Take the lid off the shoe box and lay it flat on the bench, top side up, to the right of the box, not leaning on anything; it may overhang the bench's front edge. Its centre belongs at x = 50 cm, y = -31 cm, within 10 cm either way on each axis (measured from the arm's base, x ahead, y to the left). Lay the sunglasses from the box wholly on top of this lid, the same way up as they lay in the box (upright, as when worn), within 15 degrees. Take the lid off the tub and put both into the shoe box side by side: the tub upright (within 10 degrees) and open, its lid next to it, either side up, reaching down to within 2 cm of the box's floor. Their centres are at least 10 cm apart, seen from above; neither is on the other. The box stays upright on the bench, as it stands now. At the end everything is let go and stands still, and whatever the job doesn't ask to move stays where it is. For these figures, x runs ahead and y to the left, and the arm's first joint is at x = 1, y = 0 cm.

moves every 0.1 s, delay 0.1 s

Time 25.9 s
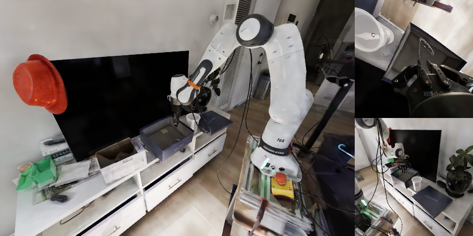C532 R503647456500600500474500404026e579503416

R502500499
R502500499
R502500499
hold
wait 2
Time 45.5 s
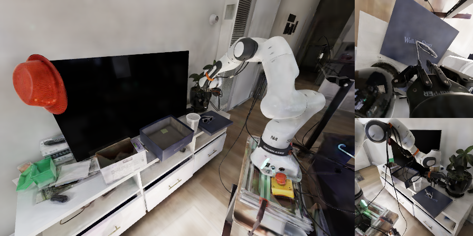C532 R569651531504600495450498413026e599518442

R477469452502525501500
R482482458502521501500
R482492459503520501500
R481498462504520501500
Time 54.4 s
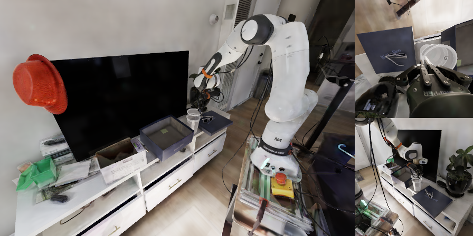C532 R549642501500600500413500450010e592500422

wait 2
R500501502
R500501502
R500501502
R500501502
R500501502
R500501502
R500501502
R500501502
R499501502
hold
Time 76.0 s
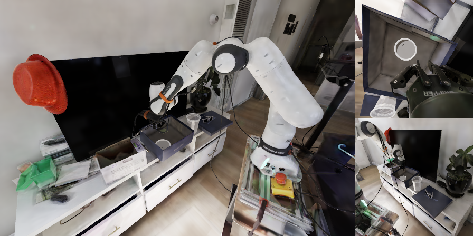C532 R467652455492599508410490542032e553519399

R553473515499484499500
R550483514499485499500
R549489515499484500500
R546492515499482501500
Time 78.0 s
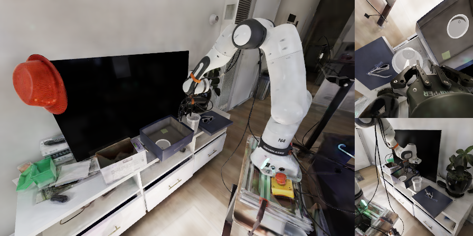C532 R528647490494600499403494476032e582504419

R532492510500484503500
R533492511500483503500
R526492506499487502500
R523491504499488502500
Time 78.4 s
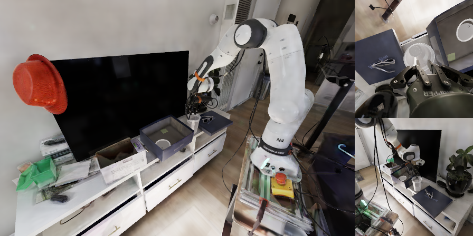C532 R538647496493600498407493465032e585503422

R518491502499488502500
R516491503500489502500
R515491503500490502500
R513492503500491502500
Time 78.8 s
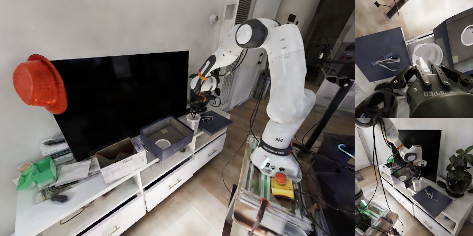C532 R544647498494600497409493458032e588503424

R511492501500491502500
R508492501500492502500
R507492501500492502500
R507492501500493502500
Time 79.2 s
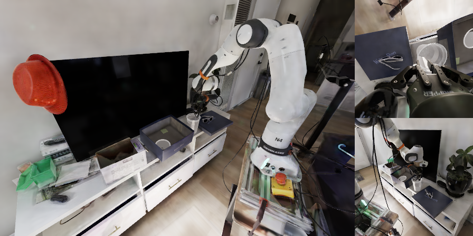C532 R547647500494600496411493455032e589503425

R507492502500493502500
R505492501500494502500
R502492499500494502500
R500492498500495502500
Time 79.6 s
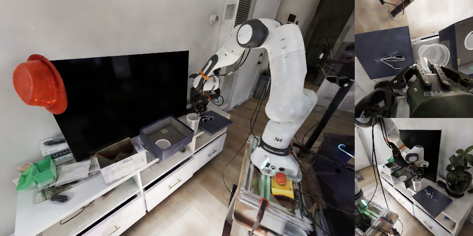C532 R549647501494600496412493452032e590503425

R499492497500496502500
R499492498500496502500
R499492498500496502500
R500492498500497502500
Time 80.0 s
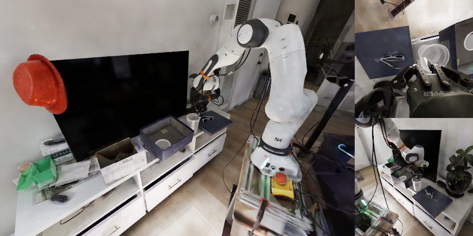C532 R549647501493600496413492451032e591503425

R501494498
R501497497
R501500496
R501501496
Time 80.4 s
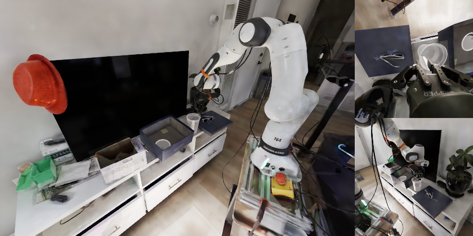C532 R549645501492600495414491449032e592502425

R501502497
hold
hold
hold
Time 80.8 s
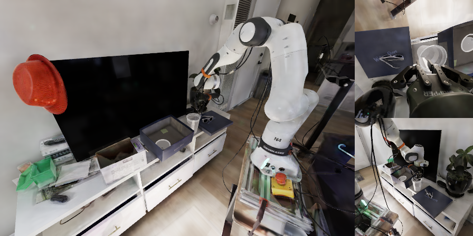C532 R549645500492600495414491449032e592502425

R499500502
R499500502
hold
hold
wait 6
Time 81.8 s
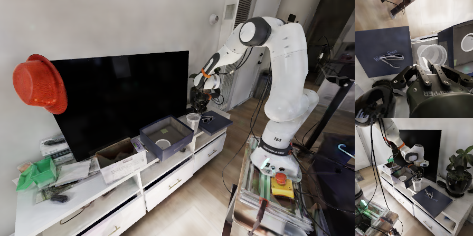C532 R549645500492600496414491449032e592502425

R501507500
R501513500
R502519500
R501522500
R500523501
R499518502
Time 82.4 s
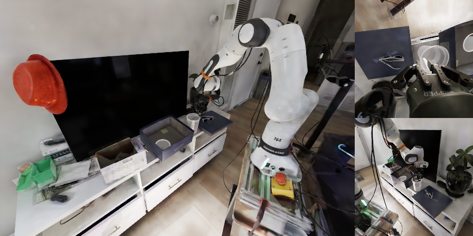C532 R550649499492600496414491450032e592503426

R498515502
R497513503
R497513503
R496514503
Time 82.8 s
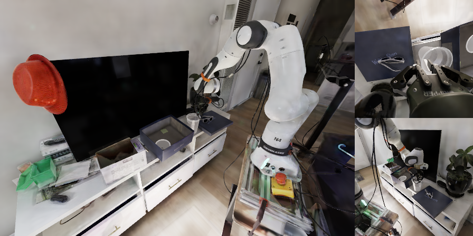C532 R550652499492600496414491450032e591505427

R496515503
R496513504
R496510504
R495507505
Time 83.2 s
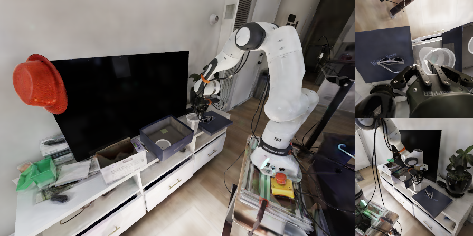C532 R550655499492600496414491450032e590506428

R495505505
R495504505
R495504505
R496504505
R497504504
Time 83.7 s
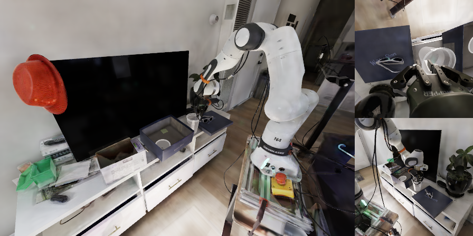C532 R550655499492600496414491450032e590507429

R499503502
hold
hold
hold
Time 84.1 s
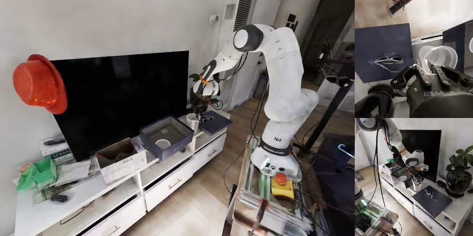C532 R549656500492600496414491449032e589508430

R501498499
R500498498
R500498498
R500498498
R501498498
R501498499
R501498499
R501498499
R501498499
R501498499
R501498499
R501499498
R501499498
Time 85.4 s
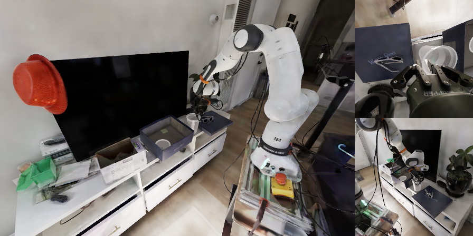C532 R549656500492600496414491449032e590508430

R501500498
hold
hold
R501500499500500500468
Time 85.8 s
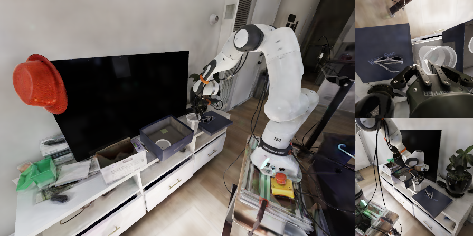C532 R549656500492600495414491449032e590508430

R501500499500500500468
R501500499500500500471
R501500499500500500480
R501500500500500500490
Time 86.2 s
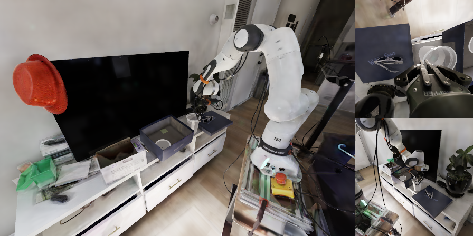C532 R549656500492600495414491449003e590508430

hold
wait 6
R500492500
R500484500
R500472500
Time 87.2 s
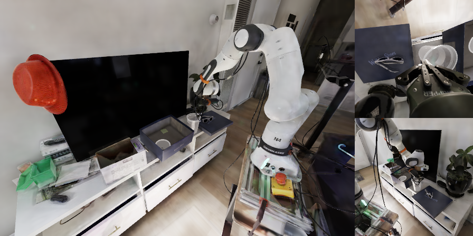C532 R549655500492600495414490449003e590507429

R501464499
R502456499
R503452498
R504465498
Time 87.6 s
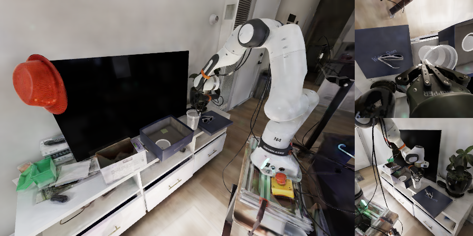C532 R548644501490599495415489449003e593502425

R504479497
R504493497
R504502498
R503505500
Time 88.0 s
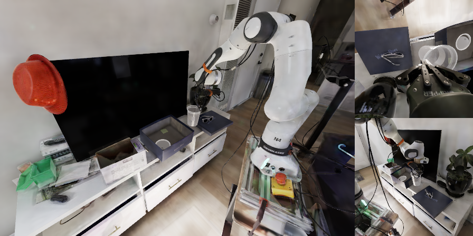C532 R549638500490599495415489449003e595498421

R502504501
R501503502
R500502502
R499502502
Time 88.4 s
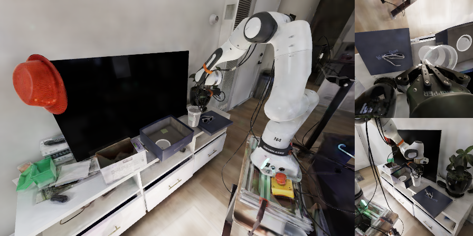C532 R550638500491599495415490449003e595498421

R498502502
R498502502
R499502502
R499501503
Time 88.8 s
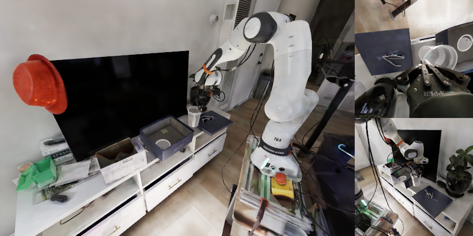C532 R549638499492600495414491449003e594498421

R499500503
R499500503
R498500503
R499500502
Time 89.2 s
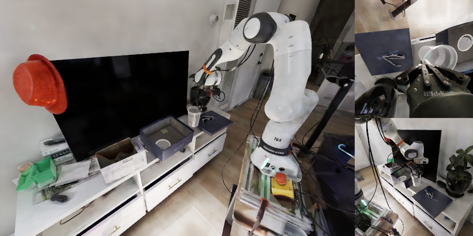C532 R549638500492600495414491449003e594499421

hold
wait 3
R500487500
R500474500
R499458498
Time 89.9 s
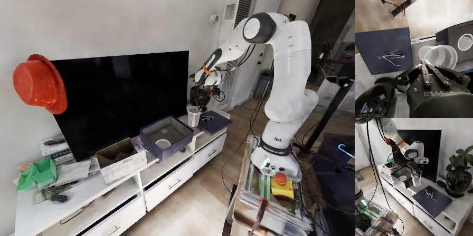C532 R549637501492600496414491449003e595498420

R499444495
R491440486500498500498
R482442478500497501498
R473459470501495502498
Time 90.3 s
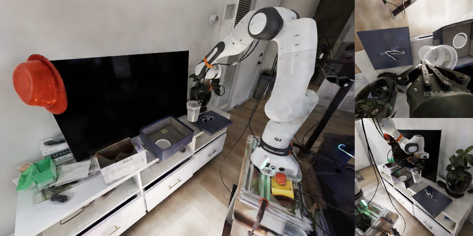C532 R546623501491600497415491448003e597494415

R467474465501494502498
R467488462500494502498
R467495461500494502498
R467498462501494502498
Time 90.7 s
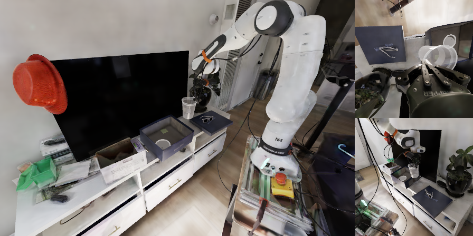C532 R534617493489599497419490443003e597491409

R467497465502494503498
R466497467503494503498
R465498467503494504498
R465498467503494504498
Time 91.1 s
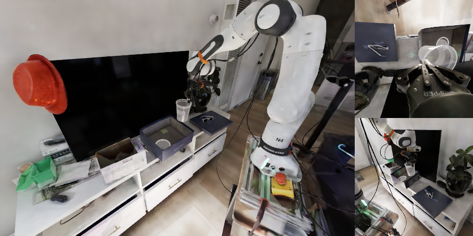C532 R522617484487599497423489437003e594491407

R476498475502496503498
R478507477502497503498
R478515478503497503498
R482530482502497503498
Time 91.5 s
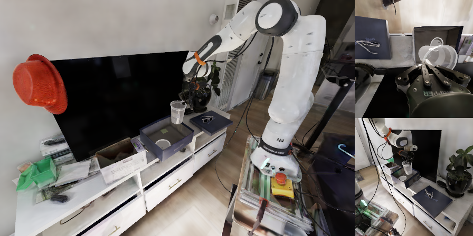C532 R514618478485599499426488433003e592492407

R486542485502498502498
R492543490
R497546495
R499546497
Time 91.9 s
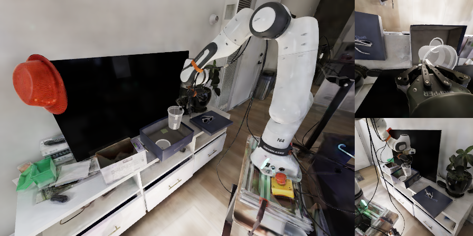C532 R510630475485599499428488432003e588495410

R500544498
R499531498
R499527498
R498522499
